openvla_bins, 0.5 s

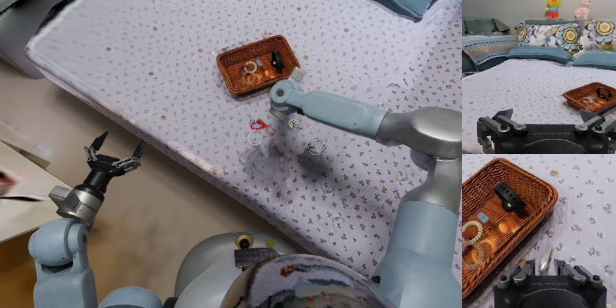R 191 -229 1017, 12 -24 96, 88 47 1, 30. L -286 -51 718, 25 -80 55, 97 23 -11, 104. Camera 926, 0 -33 -94

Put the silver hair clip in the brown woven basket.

131 128 143 128 128 129 0 128 128 128 128 128 128 255
